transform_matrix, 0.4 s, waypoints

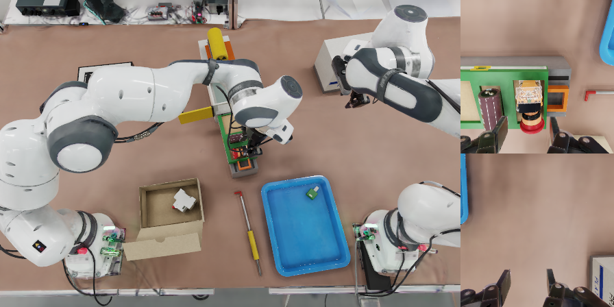R 408 -369 252, 0 0 -100, 98 18 0, 44. L 279 -24 149, -7 30 -95, -97 -22 1, 50. Camera -86 18 1053, 35 1 -94, -1 -100 -1
right matrix: -0.182 0.983 0.002 0.408 0.983 0.182 -0.001 -0.369 -0.001 0.002 -1.000 0.252; gripper: 0.044
left matrix: 0.211 -0.975 -0.074 0.279 -0.928 -0.224 0.298 -0.024 -0.307 0.005 -0.952 0.149; gripper: 0.050

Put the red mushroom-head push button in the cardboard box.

right matrix: -0.182 0.983 0.002 0.408 0.983 0.182 0.000 -0.369 -0.001 0.002 -1.000 0.252
left matrix: 0.232 -0.970 -0.072 0.277 -0.922 -0.243 0.301 -0.011 -0.310 -0.004 -0.951 0.108
